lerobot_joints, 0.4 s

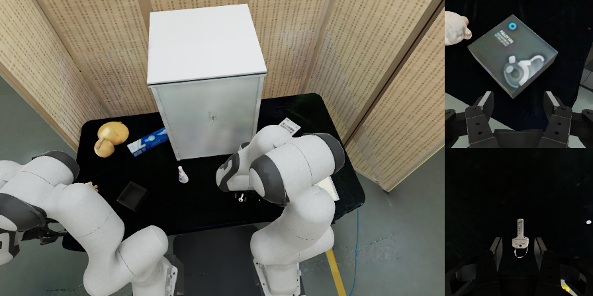R joints 6 4 13 -164 22 157 -21, 281 -145 30, -22 10 -97, -45 -89 1, 37. L joints 31 28 43 -125 -45 110 120, 216 641 79, 27 -49 -83, -88 -48 0, 56. Camera -158 -39 1191, 52 -4 -85, -11 -99 -2
{"right_j1.pos": 5.7, "right_j2.pos": 4.2, "right_j3.pos": 12.6, "right_j4.pos": -164.2, "right_j5.pos": 21.5, "right_j6.pos": 156.9, "right_j7.pos": -20.9, "right_grip.pos": 44, "left_j1.pos": 30.7, "left_j2.pos": 28.1, "left_j3.pos": 42.7, "left_j4.pos": -125.2, "left_j5.pos": -45.3, "left_j6.pos": 109.6, "left_j7.pos": 120.1, "left_grip.pos": 66}

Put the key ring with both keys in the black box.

{"right_j1.pos": 4.9, "right_j2.pos": 10.5, "right_j3.pos": 13.5, "right_j4.pos": -162.3, "right_j5.pos": 24.7, "right_j6.pos": 160.9, "right_j7.pos": -25.0, "right_grip.pos": 44, "left_j1.pos": 30.7, "left_j2.pos": 28.1, "left_j3.pos": 42.7, "left_j4.pos": -125.2, "left_j5.pos": -45.3, "left_j6.pos": 109.6, "left_j7.pos": 120.1, "left_grip.pos": 66}
